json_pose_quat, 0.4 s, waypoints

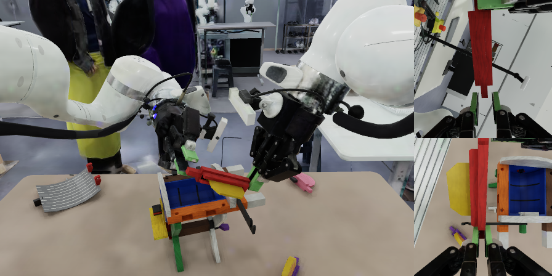R 375 -94 253, -3 46 -88, 95 30 12, 11. L 355 23 305, -95 -29 -12, 3 -46 89, 22. Camera -90 -28 567, 90 3 -44, 3 -100 -2
{"right": {"position": [0.375, -0.094, 0.253], "rotation": [0.152, -0.564, -0.790, -0.185], "gripper": 0.011}, "left": {"position": [0.355, 0.023, 0.305], "rotation": [0.429, 0.689, -0.295, -0.505], "gripper": 0.022}}

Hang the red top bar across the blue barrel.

{"right": {"rotation": [0.152, -0.563, -0.791, -0.186], "gripper": 0.000}, "left": {"position": [0.344, 0.020, 0.303], "rotation": [0.429, 0.690, -0.294, -0.503]}}
